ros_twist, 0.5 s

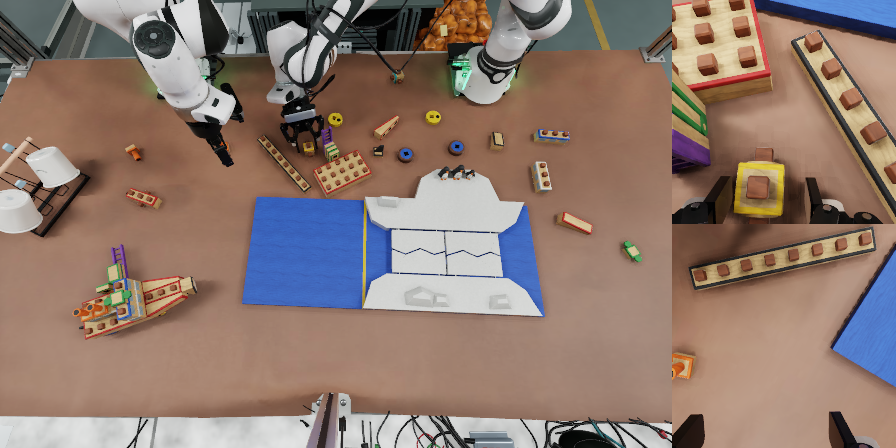R 350 -291 174, 0 -1 -100, 87 49 0, 89. L 238 -82 19, 49 12 -86, 24 -97 0, 56. Camera 826 30 936, -33 -2 -94, 0 100 -2

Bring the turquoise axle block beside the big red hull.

right_twist: {linear: {x: 0.000, y: 0.000, z: 0.000}, angular: {x: 0.00, y: 0.00, z: 0.00}}
right_gripper: {position: 0.089}
left_twist: {linear: {x: 0.000, y: 0.001, z: 0.001}, angular: {x: 0.00, y: 0.00, z: 0.00}}
left_gripper: {position: 0.000}
